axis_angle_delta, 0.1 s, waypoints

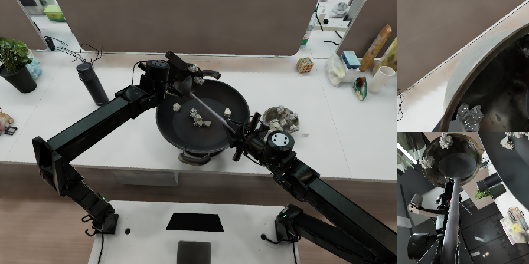R 238 -94 284, 74 67 -10, -38 29 -88, 15. L 442 114 299, 93 -2 -38, -25 -78 -58, 4. Camera -178 -34 855, 56 4 -83, 4 -100 -2

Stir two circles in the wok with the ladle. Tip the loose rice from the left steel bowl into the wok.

right position: 1.8 -0.6 -0.4; rotation: -0.04 -0.54 -0.84 3.5; gripper: 0.0
left rotation: 0.73 0.68 -0.07 0.3; gripper: 0.0
